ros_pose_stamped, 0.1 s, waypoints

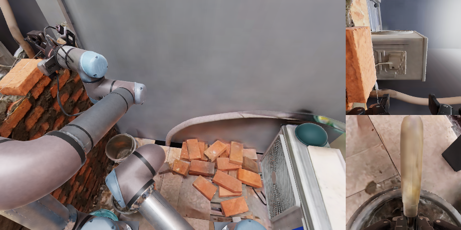R 271 270 209, -12 -17 -98, -82 57 0, 11. L 559 521 1140, 44 90 -3, 1 3 100, 65. Camera -57 -14 1493, 63 3 -78, 1 -100 -3
right_pose: {position: {x: 0.2714, y: 0.2696, z: 0.2091}, orientation: {x: 0.462, y: -0.881, z: 0.048, w: 0.094}}
right_gripper: {position: 0.0107}
left_pose: {position: {x: 0.5587, y: 0.5210, z: 1.1399}, orientation: {x: 0.158, y: 0.700, z: 0.679, w: 0.158}}
left_gripper: {position: 0.0646}

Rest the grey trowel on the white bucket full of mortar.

right_pose: {position: {x: 0.2697, y: 0.2693, z: 0.1858}, orientation: {x: 0.460, y: -0.882, z: 0.048, w: 0.094}}
right_gripper: {position: 0.0005}
left_pose: {position: {x: 0.5583, y: 0.5209, z: 1.1404}, orientation: {x: 0.162, y: 0.700, z: 0.677, w: 0.160}}
left_gripper: {position: 0.0645}
